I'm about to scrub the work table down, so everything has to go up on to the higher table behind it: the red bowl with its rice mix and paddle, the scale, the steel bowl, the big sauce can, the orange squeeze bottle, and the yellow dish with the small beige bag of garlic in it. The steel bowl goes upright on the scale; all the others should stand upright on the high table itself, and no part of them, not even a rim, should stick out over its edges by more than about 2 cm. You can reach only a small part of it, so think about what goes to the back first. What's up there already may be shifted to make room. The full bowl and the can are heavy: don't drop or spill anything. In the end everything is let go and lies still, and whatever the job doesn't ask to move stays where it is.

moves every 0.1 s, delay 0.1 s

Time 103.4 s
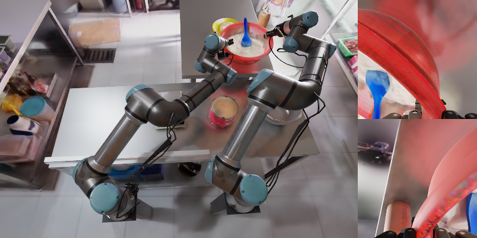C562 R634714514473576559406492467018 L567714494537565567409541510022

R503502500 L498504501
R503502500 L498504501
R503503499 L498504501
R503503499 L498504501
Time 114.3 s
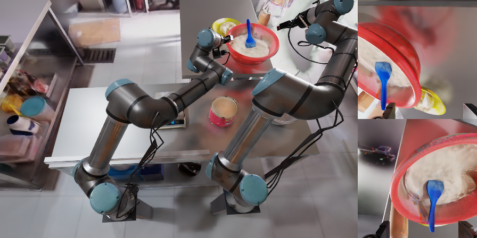C562 R639678487474576559406493468088 L557695478537565567409541510088

R498492491
R499497496
R500499498
hold
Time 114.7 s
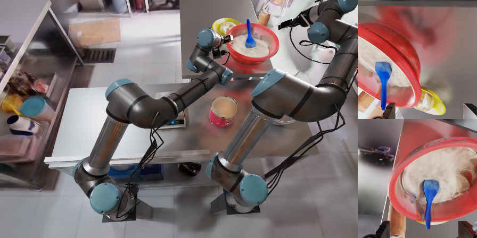C562 R638675483474576559406493468088 L557695478537565567409541510088

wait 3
L500502498500501500500
L501506491500505502500
L501512481501510504500
L501517468502517506500
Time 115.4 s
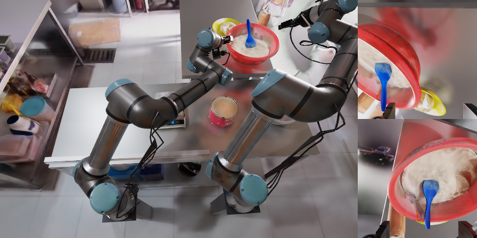C562 R638675483474576559406492468088 L557697477538565566409540512088

L501524454503524509500
L499530440505530510500
L496535426506536512500
L492539412508540512500
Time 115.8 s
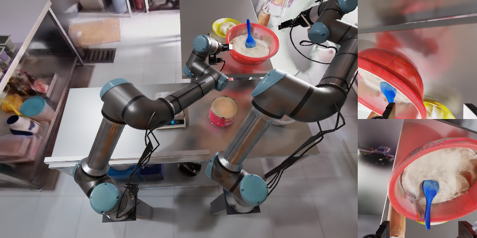C562 R638675483474576559406492468088 L557703466546566559411533532088

L487541401510544512500
L481541391511546511500
L475540385513547509500
L470537381514546507500
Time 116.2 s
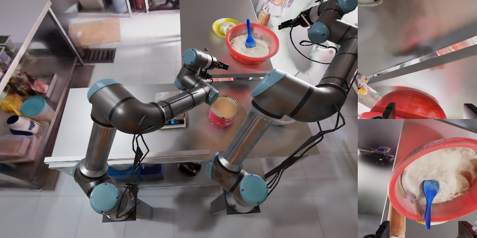C562 R638675483474576559406493468088 L555712445557568547423522560088

L466534381514545505500
L463530385514542504500
L463525392514538502500
L465520404513533501500
